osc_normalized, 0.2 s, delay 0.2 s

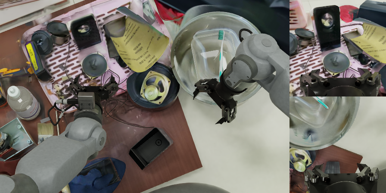R 362 -252 163, -6 31 -95, -94 -34 -5, 88. L 607 -8 42, 72 -27 -64, -34 -94 1, 96. Camera 146 8 1365, 25 -10 -96, -36 -93 0

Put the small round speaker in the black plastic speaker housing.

[0.000, 0.000, 0.000, 0.000, 0.000, 0.000, -0.82, 0.036, -0.012, -0.032, 0.006, -0.001, -0.001, -0.24]
